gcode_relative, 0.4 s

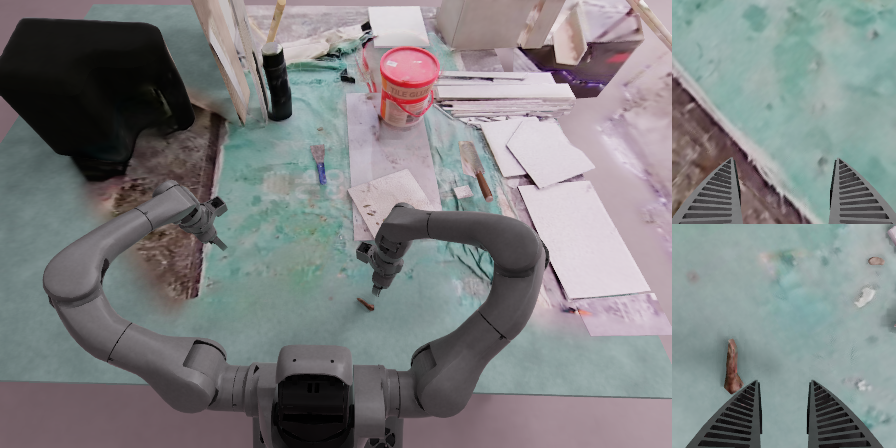R 360 -169 47, 0 0 -100, 85 -52 0, 49. L 506 401 92, 25 7 -97, -65 -73 -22, 99. Camera -88 -44 1187, 52 2 -86, 3 -100 -1

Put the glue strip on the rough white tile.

T1 G91 G1 X-8.5 Y6.1 Z2.5 A0.0 B0.0 C-0.1 S49.5
T2 G91 G1 X0.0 Y0.0 Z0.0 A0.0 B0.0 C0.0 S100.2
